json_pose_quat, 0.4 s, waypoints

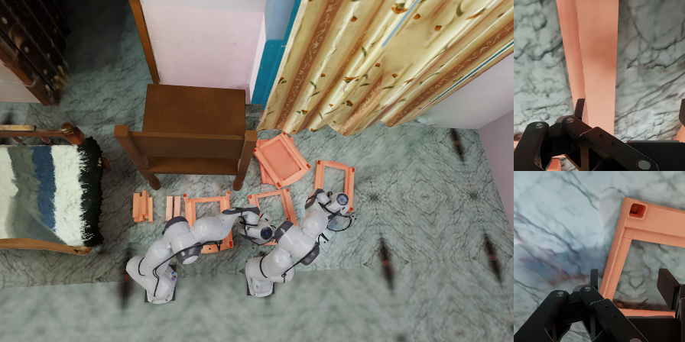R 384 -742 169, 13 -15 -98, 99 1 13, 59. L 292 -264 101, 33 4 -94, -13 99 0, 88. Camera -3 -4 1913, 33 -15 -93, -5 -99 14
{"right": {"position": [0.384, -0.742, 0.169], "rotation": [0.103, 0.704, 0.703, -0.007], "gripper": 0.059}, "left": {"position": [0.292, -0.264, 0.101], "rotation": [0.166, -0.066, 0.984, 0.009], "gripper": 0.088}}

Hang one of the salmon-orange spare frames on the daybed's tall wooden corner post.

{"right": {"position": [0.385, -0.745, 0.172], "rotation": [0.106, 0.708, 0.698, -0.008]}, "left": {"position": [0.285, -0.310, 0.081], "rotation": [0.198, -0.083, 0.977, 0.015]}}
